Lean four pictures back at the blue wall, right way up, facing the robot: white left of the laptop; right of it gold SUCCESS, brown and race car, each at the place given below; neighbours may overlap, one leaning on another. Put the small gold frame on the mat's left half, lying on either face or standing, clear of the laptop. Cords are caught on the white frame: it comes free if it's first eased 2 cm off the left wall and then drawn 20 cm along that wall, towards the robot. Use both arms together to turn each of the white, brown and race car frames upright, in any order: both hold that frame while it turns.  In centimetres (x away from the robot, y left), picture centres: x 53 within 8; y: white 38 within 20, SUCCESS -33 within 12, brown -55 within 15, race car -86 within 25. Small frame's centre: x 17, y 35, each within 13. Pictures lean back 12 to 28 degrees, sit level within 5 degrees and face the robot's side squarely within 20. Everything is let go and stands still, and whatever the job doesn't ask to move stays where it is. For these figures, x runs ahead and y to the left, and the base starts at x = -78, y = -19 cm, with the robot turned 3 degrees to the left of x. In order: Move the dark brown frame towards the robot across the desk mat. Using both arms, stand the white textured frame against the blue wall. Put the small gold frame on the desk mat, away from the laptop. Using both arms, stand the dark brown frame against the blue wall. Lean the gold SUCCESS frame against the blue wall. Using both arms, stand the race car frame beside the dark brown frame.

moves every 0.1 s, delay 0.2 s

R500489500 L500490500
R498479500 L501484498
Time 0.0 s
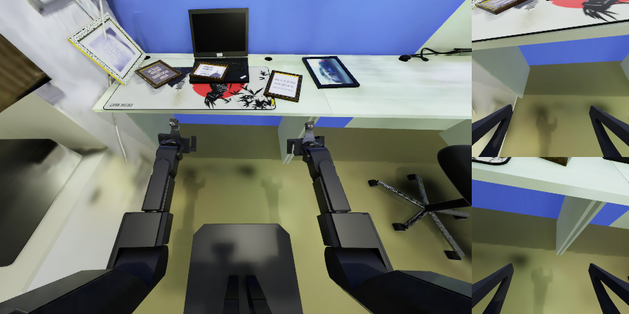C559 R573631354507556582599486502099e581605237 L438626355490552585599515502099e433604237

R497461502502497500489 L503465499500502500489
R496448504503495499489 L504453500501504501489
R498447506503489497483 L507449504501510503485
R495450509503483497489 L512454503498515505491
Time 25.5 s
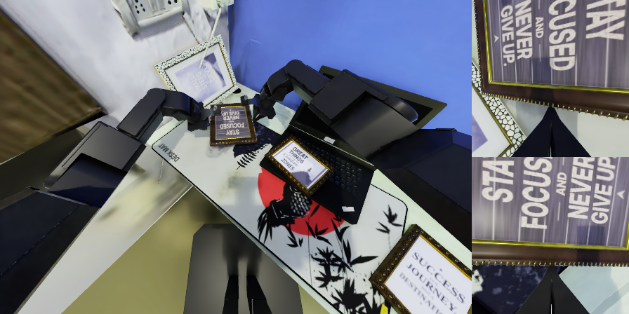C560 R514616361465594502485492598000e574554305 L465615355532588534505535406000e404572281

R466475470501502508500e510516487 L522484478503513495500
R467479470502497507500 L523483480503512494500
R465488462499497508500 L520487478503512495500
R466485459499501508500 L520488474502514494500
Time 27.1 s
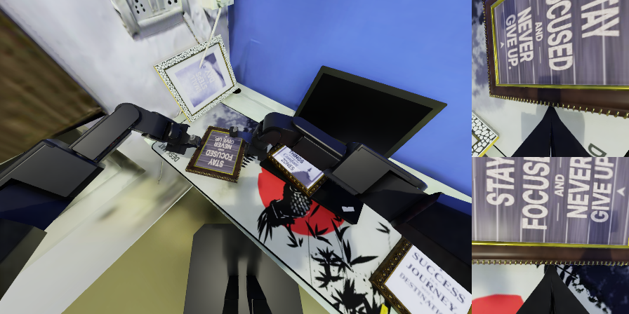C560 R503619316459591501518508598000e591581279 L455616328541589520471534411000e385564267

R480478472502500508500 L530488472501514494500e497493503
R479482466501500509500 L530491468500514495500e497493503
R483481468501505508500e504504490 L532491464500517494500
R484480475502502509500e505498498 L534488470501515493500
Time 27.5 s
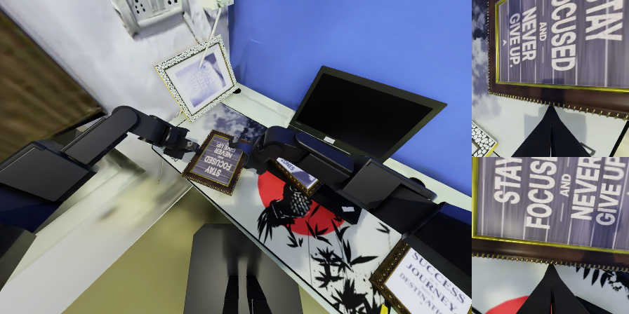C560 R503619306460591501526511596000e594583274 L456616323543589516463534413000e383562266

R487482472502501508500 L535488467500515494500
R488482470501507508500 L535491461499517494500
R486482474501503508500 L534492464498516494500e502496506
R487482476501502508500e503502494 L534493464498515494500e502496507
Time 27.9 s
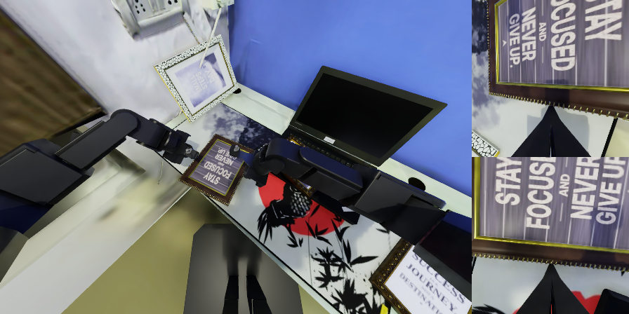C560 R503619296458591503536514592000e597584270 L458615317544589513454535418000e382560266

R490481481503507508500e504500494 L534492461498517494500
R491485479503505508500 L536496459498517493500
R489490481502503509500 L534500462498515493500
R488495488501500508500 L534503469498511492500
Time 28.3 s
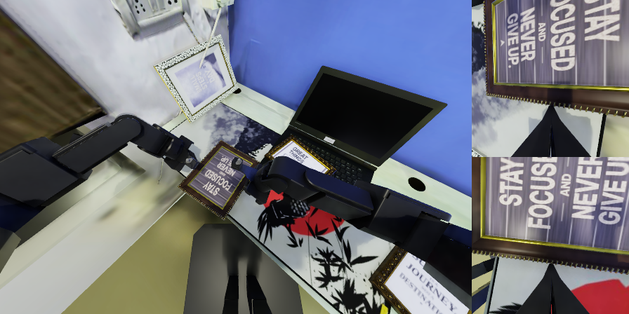C560 R503619285456590504545518588000e599587263 L460616311544589507444534424000e381558266

R488497493500498507500e500499501 L534504473497509492500
R488497498501498506500e499497506 L534502476497508492500e508507507
R490498503502498505500 L533502478497508492500e509507507
R500500500500500500500 L500500500500500500500 B500500500
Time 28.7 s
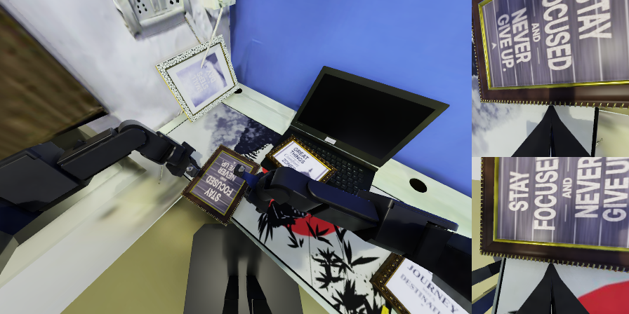C560 R506621280453588503546521586000e604588258 L465619308545589506441534427000e385558267

R500500500500500500500 L500500500500500500500
R497497500 L502499499
R499497503 L503499498
R500498503 L503498497
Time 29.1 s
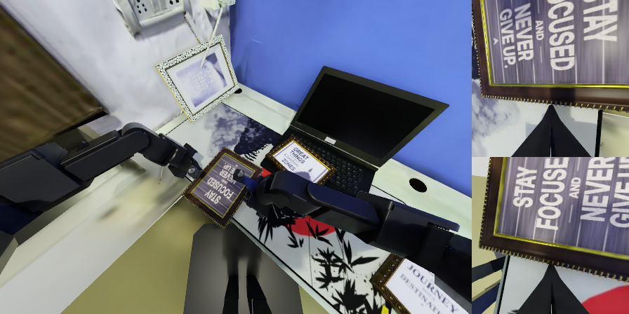C560 R505623278453588501543522588000e604589259 L465622308545589506441535427000e385559267

R500498503 L503498497
R504495500 L498496501
R509493497 L494494504
R507482497 L493483503
R505470497 L495471504
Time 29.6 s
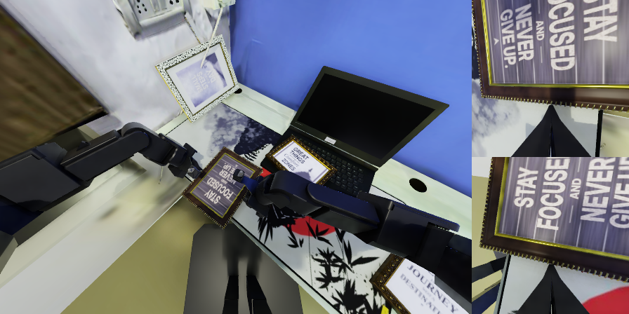C560 R506623278453588502543521588000e604589259 L465622307547588503441534427000e384558267

R500474500 L496475507503500500500
R499484505503500503500e503493509 L498485507504500500500
R500492507e502493509 L497495502
R502493505 L498495501
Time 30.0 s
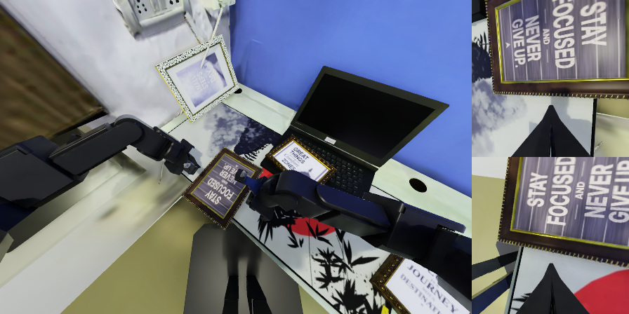C560 R507618276452588501543523587000e605588259 L465616308547588503441533426000e384557268

R503495502 L499494501
R503495502 L499495501
R502496502 L499496501
R501498501 L498497501
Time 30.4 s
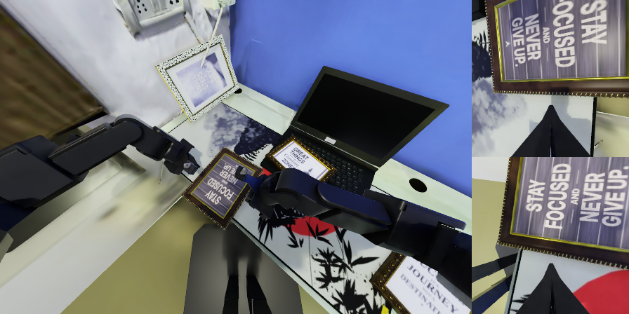C560 R507616277452587502543522587000e606587260 L465616308546589503441534427000e383556268

L499498501
L500498501
L500499501
hold
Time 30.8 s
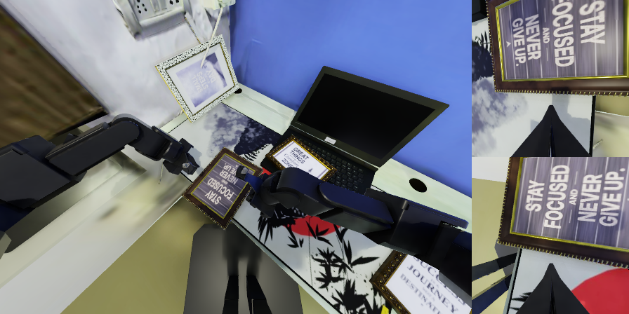C560 R507616277452587503543521588000e606587260 L464615308546589504441534427000e383556267

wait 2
L500490501
L500479501500500499500
L497479510500495494514
L492485514498491490506
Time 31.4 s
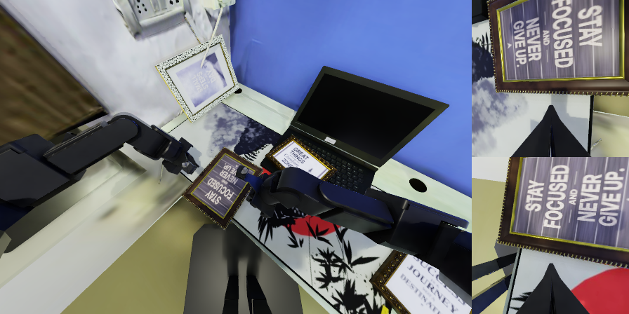C560 R507616277452587503543521588000e606587261 L464611308547588503441534427000e382555267

L487497516496488489505e490492488
L485506519495486489500e492496487
L483512516492485489505
L484512516492485488505
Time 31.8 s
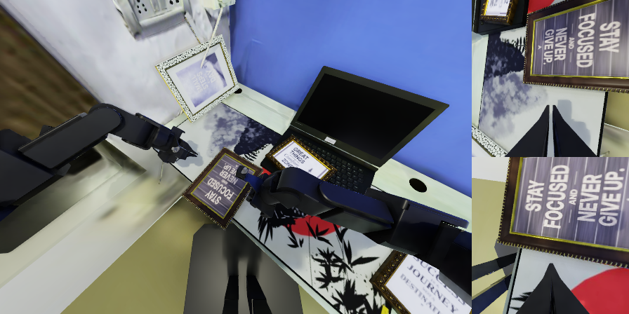C560 R507616277452587503543521588000e606587261 L464604314560580509455542422004e380552264

L483510520494485488506
L482509520494485488505
L482510519493485488506
L482511519493485488500
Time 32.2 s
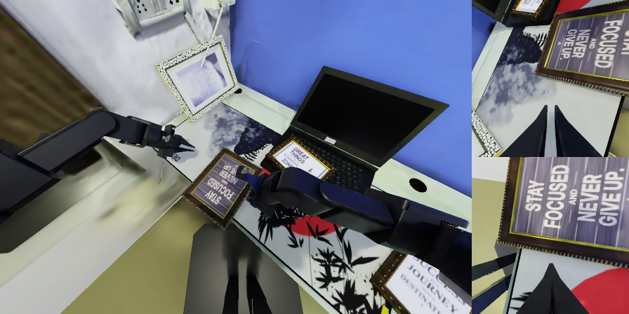C560 R507616277452587503543521588000e606587261 L461605320573567514478543412010e378553260

L482511520494485488505
L483511519493485487500
L484512518493486487506
L485513519494486488505
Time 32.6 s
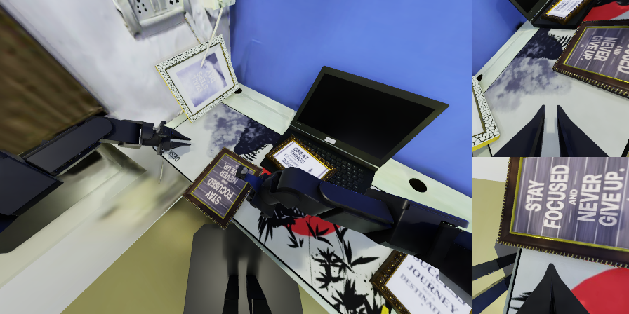C560 R507616277452587503543521588000e606587261 L456605328582553524502539408016e378556257

L488512519493485487506
L489512518493486486500
L487512518494486487505
L487513518493486487500
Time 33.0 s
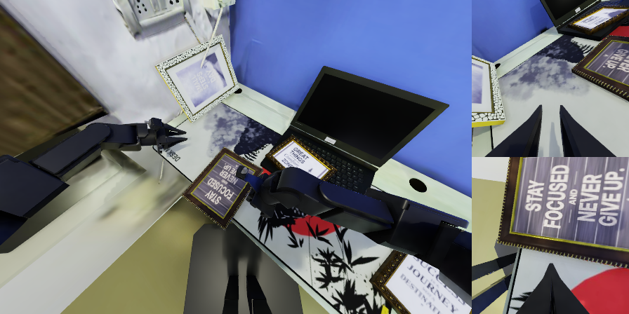C560 R507616277452587503543521588000e606587261 L451605335585538536526530408023e379559255

L487513517493487487506
L488513518494486487500
L487513518494486486506
L488514516493486486500
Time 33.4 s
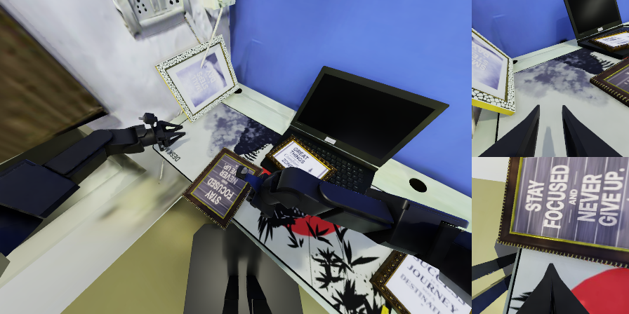C560 R507616277452587503543521588000e606587261 L447605343584523549547517413029e381564255

L487515517493486487505
L488514516493487487500
L487514517493486487505
L488514516494486487500
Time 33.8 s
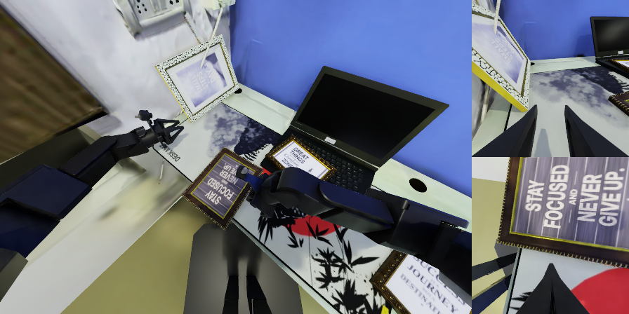C560 R507616277452587503543521588000e606587261 L443605350577509563563500422035e384569254

L489515515493487486506
L489516515493487486505
L488515516493487487506e517520498
L488516514493487487500
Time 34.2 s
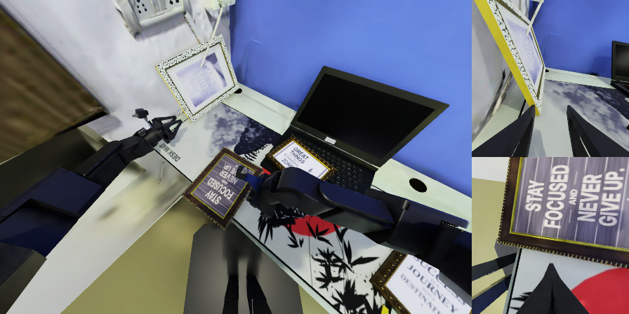C560 R507616277452587503543521588000e606587261 L439605359564497577575478437043e390576255

L490515513494488487500
L493516510494490490500
L493514507495492492500
L495513504496494494500
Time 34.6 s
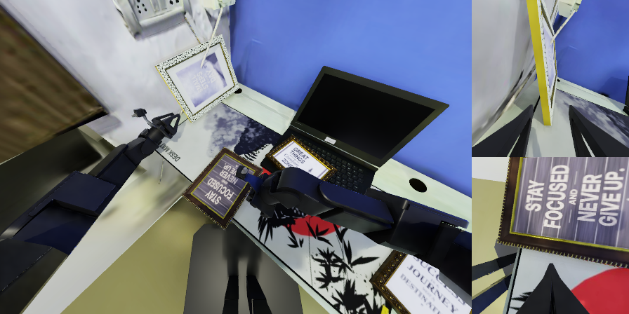C560 R507616277452587503543521588000e606587261 L434606366550491586578462451046e394581255

L496514501496496497500
L499513498497498499500
L500513497497499499500
L500512497
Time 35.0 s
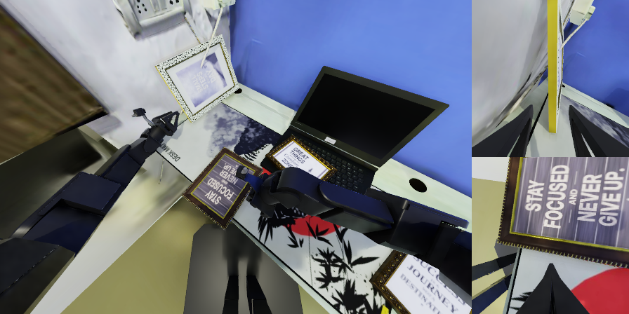C560 R507616277452587503543521588000e606587261 L433606367546490589579458455046e396583255

L500512497
L500512497
L500510498
L500505499
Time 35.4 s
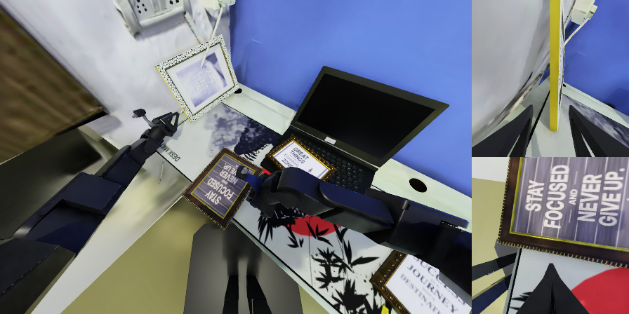C560 R507616277452587503543521588000e606587261 L433608367545491589579457456046e396583255

hold
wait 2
L503500502500503500500
L505500505500506500500
L504501510500507501500
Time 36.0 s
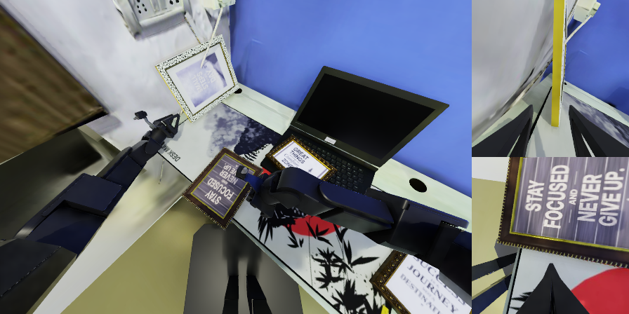C560 R507616277452587503543521588000e606587261 L433609366546492589578456456046e397583256

L506498514500508501500
L507500515500509502500
L506502514500508502500
L506502517499504502500
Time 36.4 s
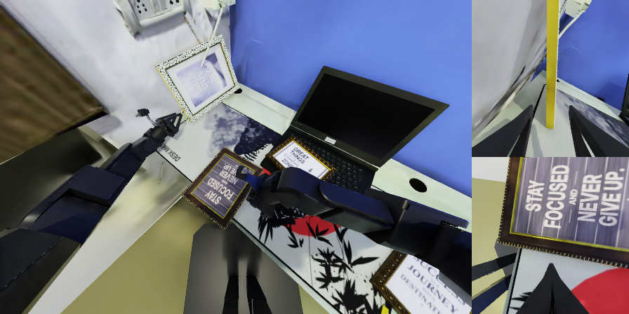C560 R508614277452587503544521587000e607585259 L438607368557491582571455446046e399579262

L508501517
L507499511500502501500
L508498510500502501493
L505499512500500501493
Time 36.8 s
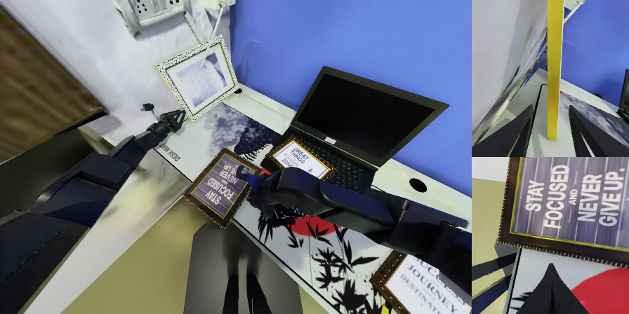C560 R508614277452587503544521587000e607585259 L441608374562492578568455442046e403576271

L507497511
L507498509
L505498507
L504498508
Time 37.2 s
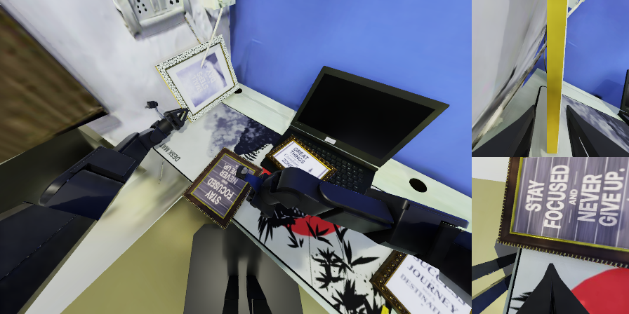C560 R508614277452587503544521587000e607585259 L444608377562492578568455442039e406576275

L505497508
L507496508
L505496506
L502497504500500501461
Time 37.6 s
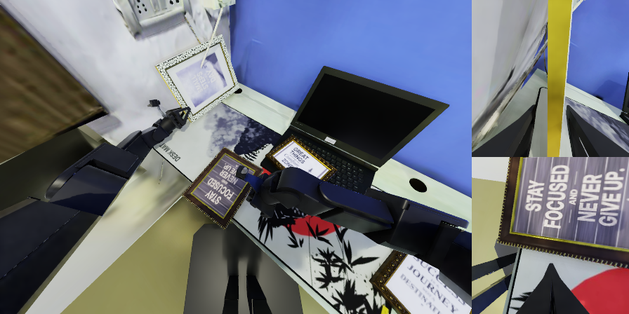C560 R508614277452587503544521587000e607585259 L445608379562492578568455442039e408575278

L501497502500500501461
L501496502501500501477
L498496503501500501486
L498496503501500501486
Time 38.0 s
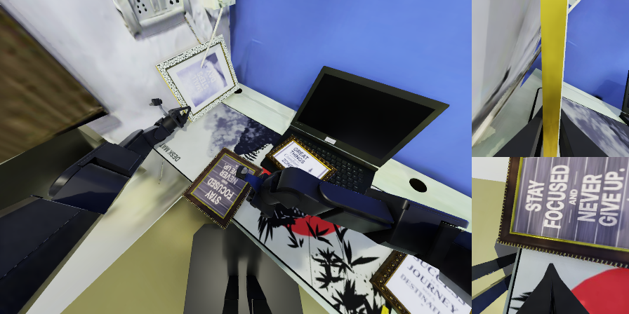C560 R508614277452587503544521587000e607585259 L447608380563493577567455441015e408575278

L498497502500500501486
L498497502
L499497502
L499498501
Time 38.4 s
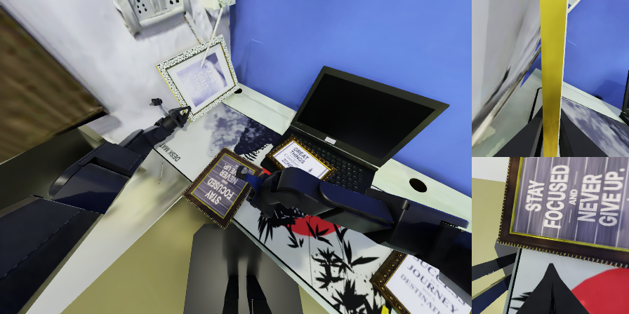C560 R508614277452587503544521587000e607585259 L447608380563493577567455441015e409575279

L499498502
L499498502
L499498501
hold
hold
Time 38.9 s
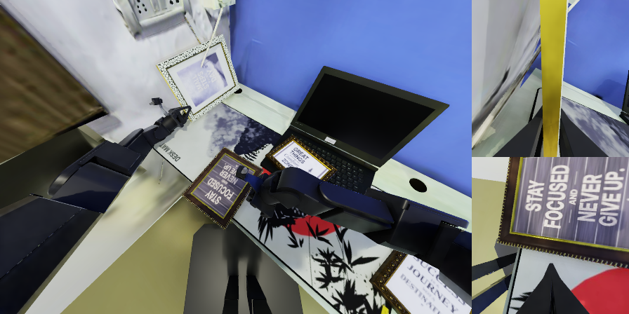C560 R508614277452587503544521587000e607585259 L447608380563493577567456441015e408575279

L504496496
L509492492
L510488488
Re501493510 L511487485
Re502492511 L504486482503502499490
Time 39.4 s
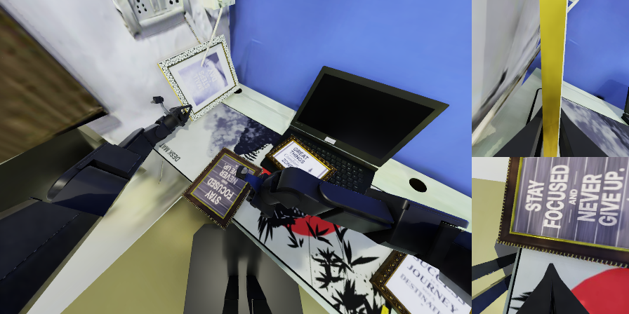C560 R507616277452587503543521588000e606586261 L447609380561495579569455444015e407578276

R502499500 L497488478503502499490
L487487473503502499490
L482487470503502499490
L489488480503502499490
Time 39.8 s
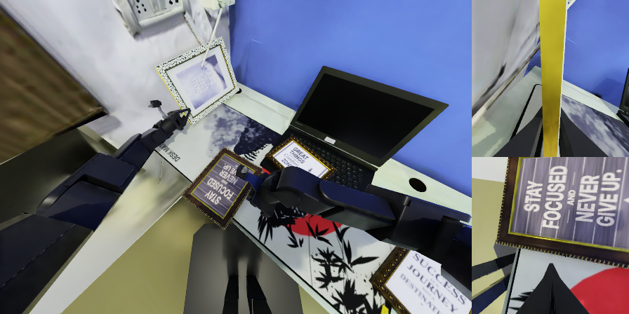C560 R507616278452588503543521588000e607585263 L446608373561496579570455444015e402580268

Re501493510 L489488480503502499490
Re501492511 L486488475502502499490
R502499503 L489486479503502498490
R500499502 L488486479503502499490
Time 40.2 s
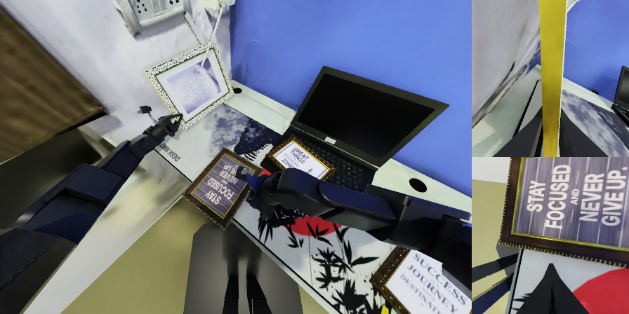C560 R507616277451587502543522587000e607584264 L439608365561496579570455444015e396580260

L487487476503501499490
L490486480503502499490
L487486480503502499490
Re500494509 L486487477503502499490
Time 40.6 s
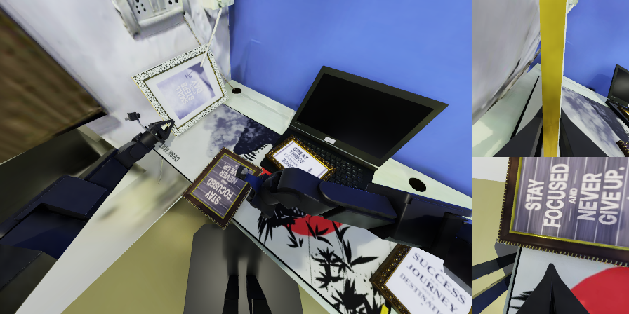C560 R507616277452588503543521588000e607583265 L431608356561496579570455444015e390578252

Re500493509 L489487480503501498490e490496480
L489486480503501499490e490495480
L487487476503502499490
L490486480503503499490
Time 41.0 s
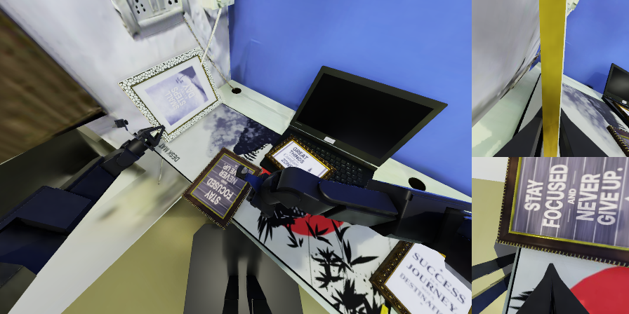C560 R507616278452588503543521588000e607582267 L424607349560496580570455445015e385575244

L486485481
L485486477503501499490
L489485481503501498490
R500496504502498499514e499493511 L495484482505501501490
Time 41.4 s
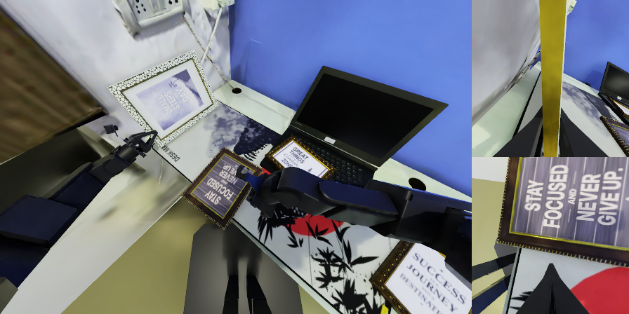C560 R507616277452587503543521588000e607581268 L417607340561496579570456444015e382572238

R500493508505495498508e499489516 L499484479508502505490
R500489515509493497513 L510480481510503508490
R501488516511491496507 L520480490512502510490
R500484520514490496518 L529480494513503510490
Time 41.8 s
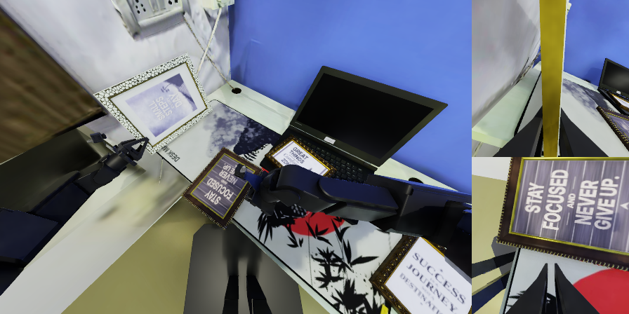C560 R507614280454588504538516591010e607578273 L414606332561497580574465442015e379569231

R499482523515489497514 L531481493512503508490
R498481522515488497520 L533481495512503508490e507511489
R499482523516489496514 L537481497513503508490e510515491
R499482523515489496520e496473525 L541483500514502508490
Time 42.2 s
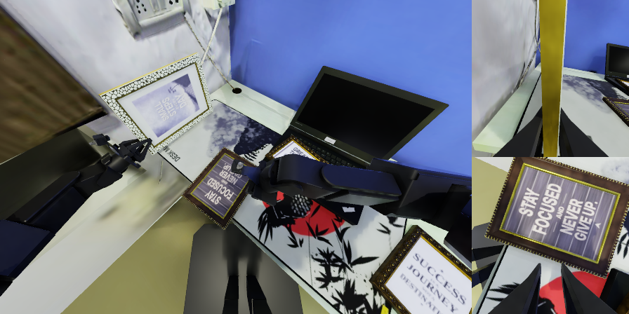C560 R507608286456589512525499597029e607572279 L420604331561498579578487439015e379570227

R498482522515488495514e496471525 L543482502514503509490
R499481523516488495520 L545481505514503509490
R498483521515489495514 L547482508514503509490
R499491513509494497508 L535482504510504503490
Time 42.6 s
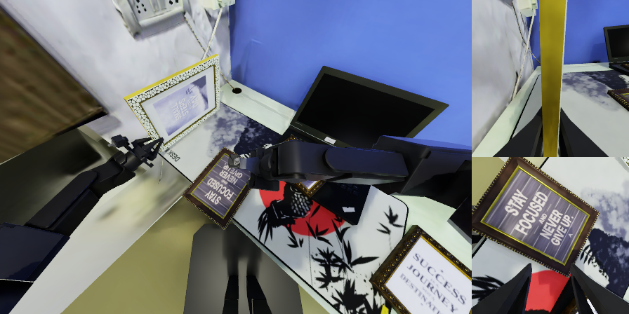C560 R507601295459588524507477597054e606562288 L431603332562499579578511439015e383575226

R499489515509495497508 L535482504510504503490
R498487516513492495507e494479515 L537483507513502508490
R496481520516492495500e492473519 L545483509514502508490
R495480516515491494500 L549485504514504509490
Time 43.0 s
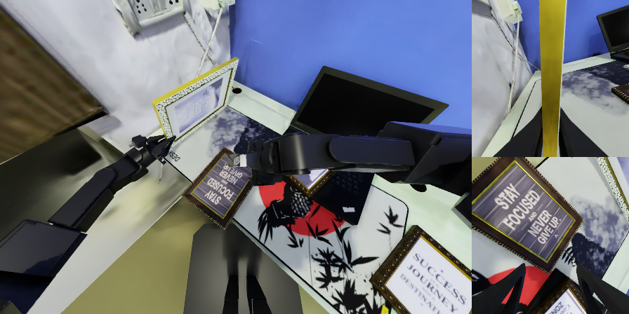C560 R508596300461586532494463593068e606555292 L442603336562499578575530441015e387580228

R492481511514490495500 L546484503514504509490
R491479511515490495500 L542484503514503509490
R492478511515491495500 L541486502514502508490
R491478511515490495500 L543486500514503508490
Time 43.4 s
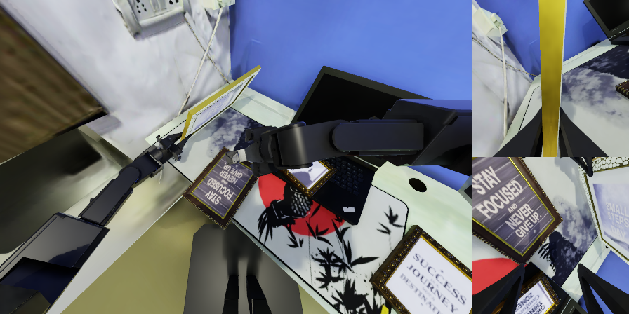C560 R508588306464581545480446581069e603546298 L455605338563500577565553446015e393586233

R492479510515490495500 L541485499513503507490
R492479511515491495500e488473513 L537484500512503506490
R492479510515491495500e488472512 L529483500511503504490
R492477510516490494500 L524482500509502501490
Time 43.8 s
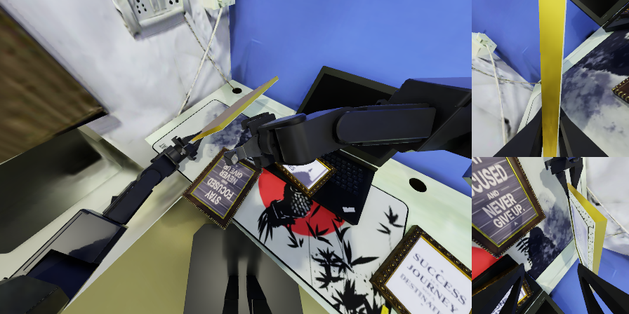C560 R507580312464573558464432564069e601537302 L468607339564501577552573456015e399591236

R491482509513491495500 L516482501507501500490
R491485509512492496500 L511482501504502497490
R488498516509495497500 L508481501504502497490
R485509520505497499500 L507481501504501497490
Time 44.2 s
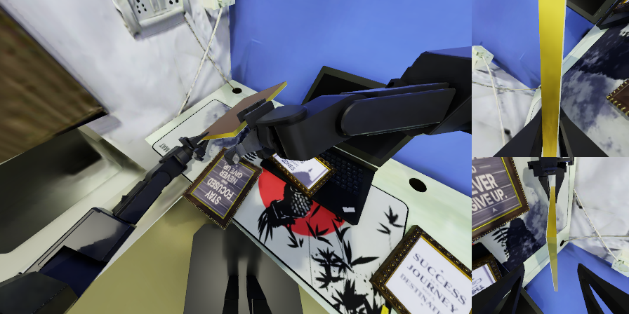C560 R505573316462565566453425547069e598529305 L473608339565500576549577458015e401593238

R488512518 L507482500504501497490
R493513518 L507482500504501497490
R491514514 L507483500504501497490
R491516513 L506485500503501498490
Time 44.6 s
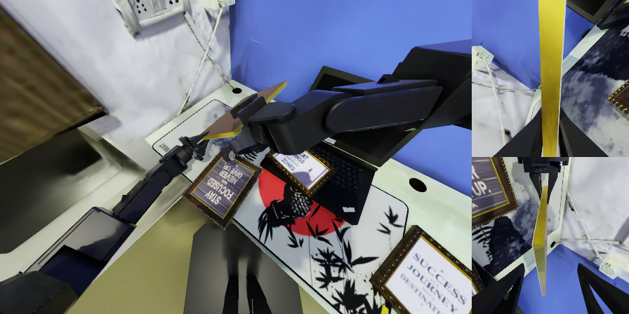C560 R501573321459561568450423539069e596528306 L473607339565500576549577459015e401593238

R492516510 L502492501
R494513507 L499497500
R495511507499501499481 L499500500
R493511506499500499481
